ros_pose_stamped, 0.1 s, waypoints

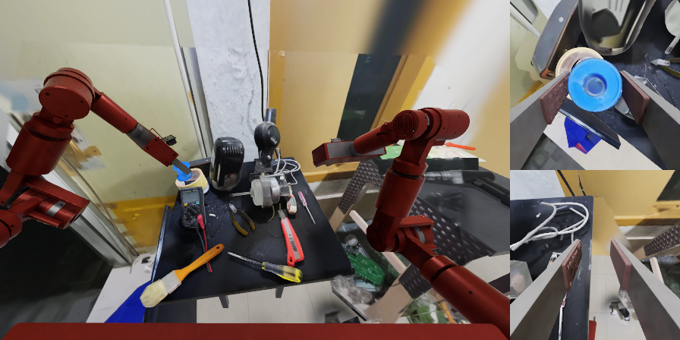R 591 -236 126, 66 10 -74, 15 -99 0, 32. L 557 239 134, 34 -32 -88, -68 -73 0, 52. Base. Head 0 37. Camera 107 1 469, 79 0 -61, 0 -100 0
right_pose: {position: {x: 0.5914, y: -0.2356, z: 0.1256}, orientation: {x: -0.931, y: -0.072, z: -0.358, w: 0.028}}
right_gripper: {position: 0.0320}
left_pose: {position: {x: 0.5565, y: 0.2388, z: 0.1344}, orientation: {x: 0.903, y: -0.356, z: 0.223, w: 0.090}}
left_gripper: {position: 0.0518}
base: {forward: 0.0000, left: 0.0000, turn_left: 0.000}
head: {pan: 0.000, tilt: 0.648}

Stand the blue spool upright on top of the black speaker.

right_pose: {position: {x: 0.5914, y: -0.2356, z: 0.1256}, orientation: {x: -0.929, y: -0.071, z: -0.361, w: 0.028}}
right_gripper: {position: 0.0323}
left_pose: {position: {x: 0.5975, y: 0.2427, z: 0.1336}, orientation: {x: 0.927, y: -0.287, z: 0.229, w: 0.070}}
left_gripper: {position: 0.0110}
head: {pan: 0.000, tilt: 0.640}
